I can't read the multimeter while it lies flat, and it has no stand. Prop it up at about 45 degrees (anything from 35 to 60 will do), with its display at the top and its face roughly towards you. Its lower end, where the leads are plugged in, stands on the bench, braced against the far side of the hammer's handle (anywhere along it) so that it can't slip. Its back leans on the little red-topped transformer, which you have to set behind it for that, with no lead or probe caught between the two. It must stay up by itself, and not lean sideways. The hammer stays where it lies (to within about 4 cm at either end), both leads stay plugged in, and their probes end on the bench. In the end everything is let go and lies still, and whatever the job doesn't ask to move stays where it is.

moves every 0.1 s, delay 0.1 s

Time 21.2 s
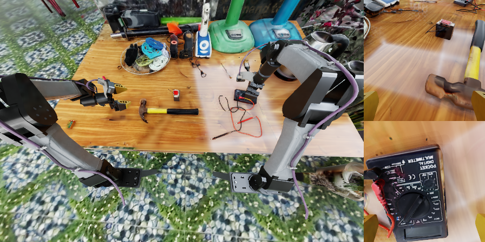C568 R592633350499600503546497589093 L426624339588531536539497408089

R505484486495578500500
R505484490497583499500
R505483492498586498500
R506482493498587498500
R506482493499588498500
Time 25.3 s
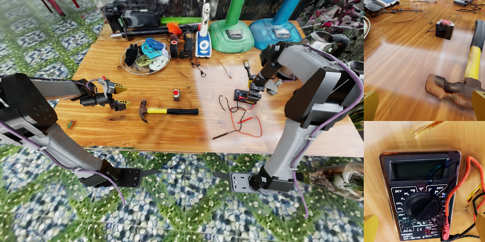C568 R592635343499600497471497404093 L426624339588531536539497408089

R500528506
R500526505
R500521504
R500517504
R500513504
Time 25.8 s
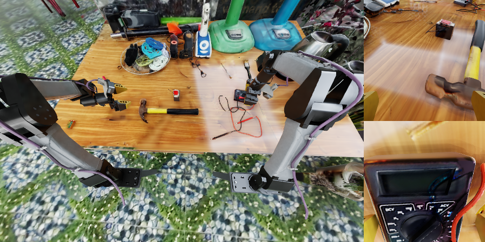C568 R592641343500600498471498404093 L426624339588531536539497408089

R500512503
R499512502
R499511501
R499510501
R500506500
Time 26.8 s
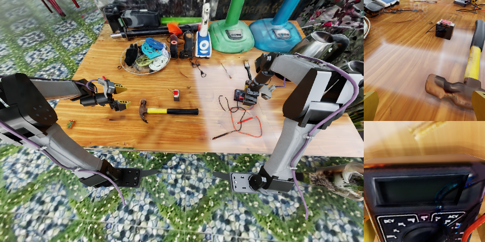C568 R592643344500600498471498404085 L426624339588531536539497408089

R500500500500500501483
R499501499499500501485
R498500500499500500485
R498500500499500500485
R496487500499498498490
R494473500498497496490
R482457501497488491490
R470443502497479486490
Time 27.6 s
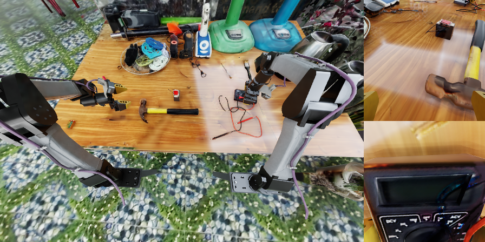C568 R592642345501600497472498404076 L426624339588531536539497408089

R456447500498470483490
R450457494497464482490
R451467490497462481490
R456466493500461481490
R458463497505461481490
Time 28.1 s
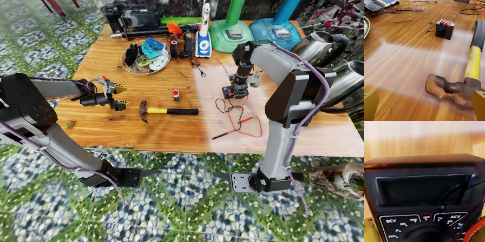C568 R571632346518598499510497401076 L426624339588531536539497408089

R457461498508460482490
R454458501512460483490
R450452508517459486490
R446450512521459488490
R443451514523459489490
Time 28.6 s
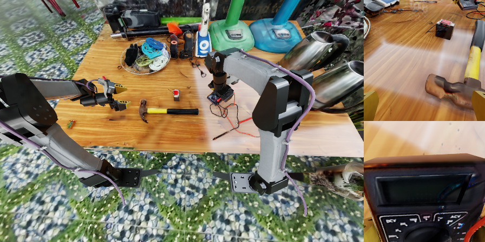C568 R550631342532594512558491419076 L426624339588531536539497408089

R438454514524460491490
R433456514525460493490
R429457513526461496490
R426455512527461499490
R426454514527465502490
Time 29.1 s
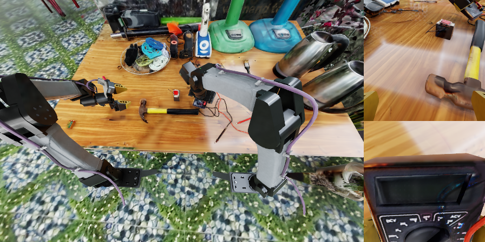C568 R525631340526588539591492458076 L426624339588531536539497408089

R426453515527469504490
R430456516524477506490
R435461515521484506490
R444468516517492505490
R449475517515496505490
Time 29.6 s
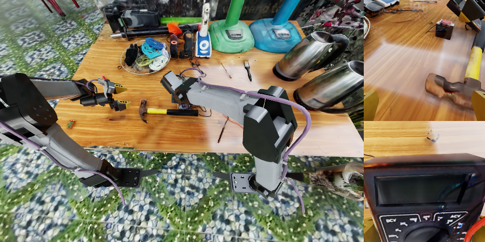C568 R500629338508582557600496491076 L426624339588531536539497408089

R465477516513499505490
R480475513511501504490
R489472512510501504490
R489470512510501505490
R490470512510501505490
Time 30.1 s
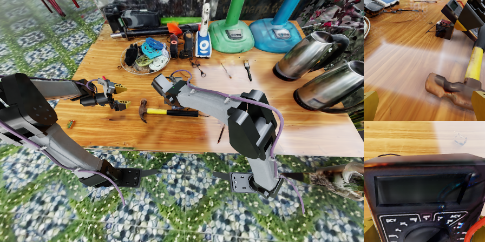C568 R492631340506580560600497495076 L426624339588531536539497408089

R490470512510501505490
R490472511509501505490
R491476509508501504490
R493482505506500503490
R496488502503500502490
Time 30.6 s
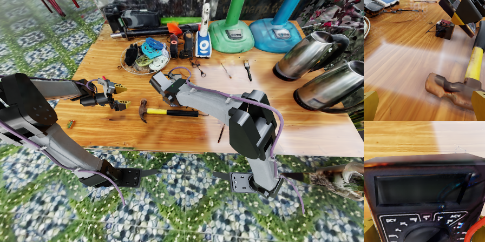C568 R490626343505575566600499493076 L426624339588531536539497408089

R499491501
R500492501
R500493501
R501493501
R501494500
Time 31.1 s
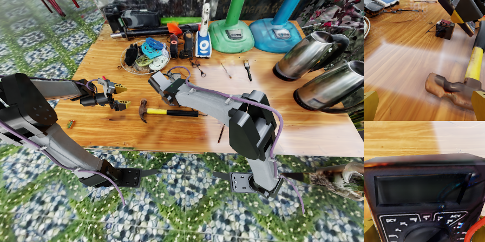C568 R489625343504575566600500494076 L426624339588531536539497408089

R501495500
R501495500
R501495500
R501496500
R501498500
hold
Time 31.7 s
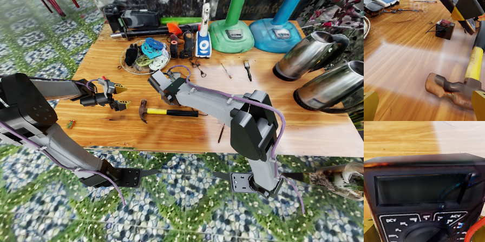C568 R489623343504574567600501494076 L426624339588531536539497408089

R501502500
R501502499
R501502499
R501503499
R501503499
R501503499
R500503499
R500503498
R495512496497502500490
R490521494494504500490
R490527493494504500490
R490541490494503499490
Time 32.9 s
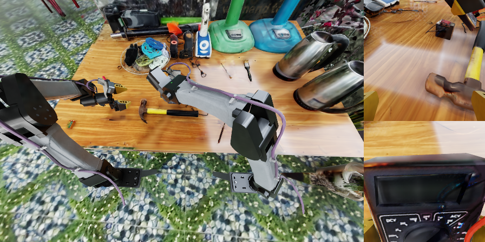C568 R488620344503574567600504491076 L426624339588531536539497408089

R496554485492501495490
R498557485492500494490
R501555487493500494490
R502553488494500495490
R500548491495500496490
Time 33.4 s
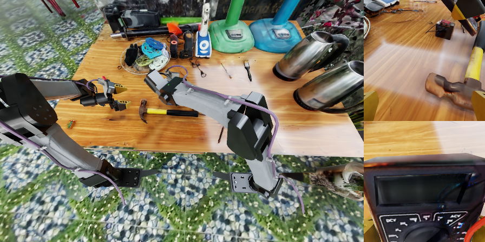C568 R487624342504575566599504490076 L426624339588531536539497408089

R498542493496500497490
R497538494496500497490
R497538494496500497490
R497538493496500497490
R497538493496500497490
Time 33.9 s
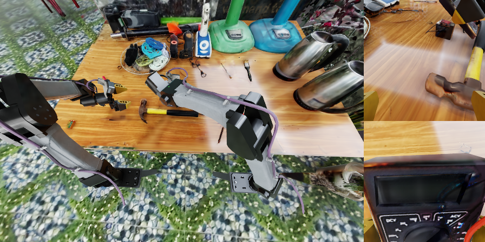C568 R487626341504576565599504489076 L426624339588531536539497408089

R499535493496499496490
R501525495497500497490
R502511498
R501503500
R502503500
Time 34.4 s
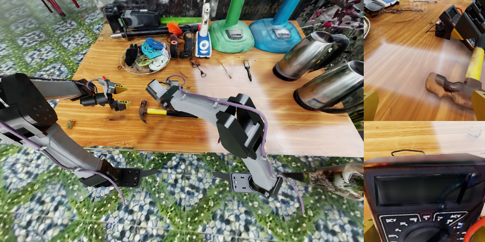C568 R486634339506577563599501489076 L426624339588531536539497408089

R502503500
R502503500
R502503500
R502503500
R502503500
R502503500
R501503499
R501503499
R501503499499499499518
R501502500499500499518
R501502499499499499514
hold
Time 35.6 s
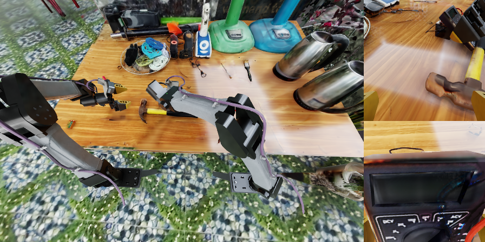C568 R486636339507578563599500489093 L426624339588531536539497408089

R499495500
R499494500
R498485492
R498475484
R499461473
R498447462
R497438463502500502500
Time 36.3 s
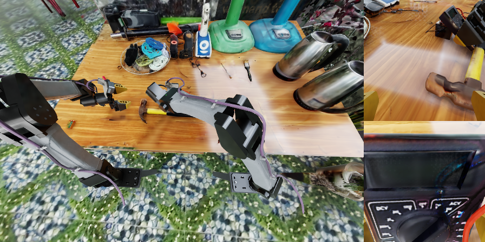C568 R486635334507579560600498491093 L426624339588531536539497408089

R499438468503502503500
R505454481503503502500
R509470491503504500500
R509478497503503499500
R508478498503503500500
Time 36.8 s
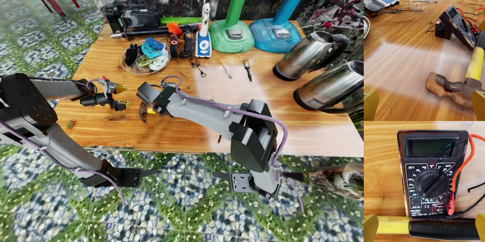C568 R484624326505580560600501492093 L426624339588531536539497408089

R507478499504503500500
R506477499504502500500
R505478500504502500500
R502481500503501501500
R500488500
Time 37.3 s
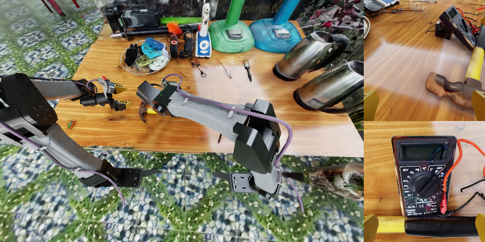C568 R485621326507579562599500490093 L426624339588531536539497408089

R498495500
R497499500
R497500501
R497500501
R498501501
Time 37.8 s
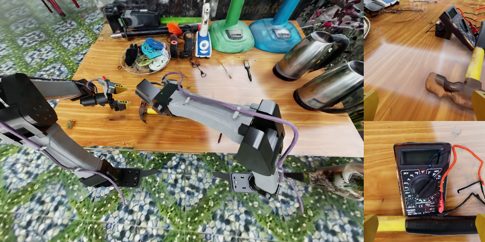C568 R486618326507578563599500489093 L426624339588531536539497408089

R499502501
R499502500
R499502500
R499502500
R499502500
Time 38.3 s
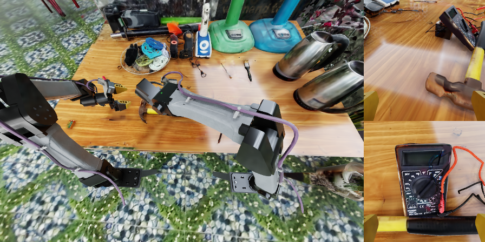C568 R485618326506578563599501489093 L426624339588531536539497408089

R499502500
R499502500
R499503500
R499503500
R499503500
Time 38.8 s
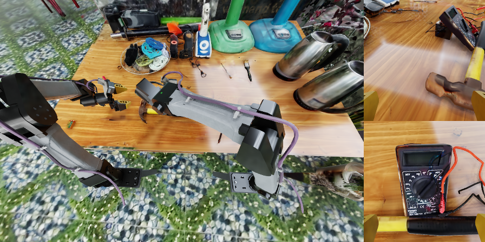C568 R485618326506578563599501489093 L426624339588531536539497408089

R499503500
R500503500
R500503500
R500503500
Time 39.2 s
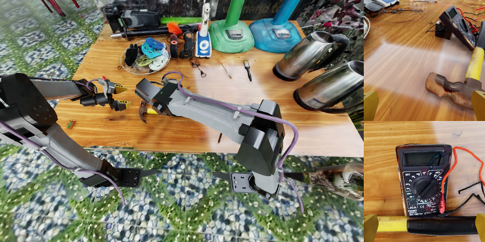C568 R485618326506578563599501489093 L426624339588531536539497408089

R500503500
R500502500
done
